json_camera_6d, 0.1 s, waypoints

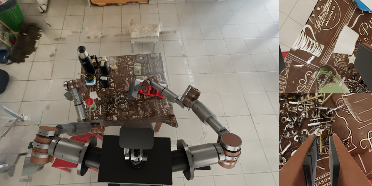R -105 2 1432, -55 24 80, 21 -89 41, 11. L -461 14 1337, -4 20 98, 80 -58 15, 72. Camera 1332, 2 -46 -89
{"right": {"position": [-0.105, 0.002, 1.432], "rotation": [-0.811, -0.392, -0.435, 0.209, -0.887, 0.411], "gripper": 0.011}, "left": {"position": [-0.461, 0.014, 1.337], "rotation": [-0.600, -0.787, 0.142, 0.799, -0.582, 0.152], "gripper": 0.072}}

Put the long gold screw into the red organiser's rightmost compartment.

{"right": {"position": [-0.110, 0.003, 1.432], "rotation": [-0.809, -0.362, -0.463, 0.176, -0.901, 0.396], "gripper": 0.011}, "left": {"position": [-0.461, 0.014, 1.337], "rotation": [-0.599, -0.788, 0.142, 0.800, -0.581, 0.150], "gripper": 0.072}}
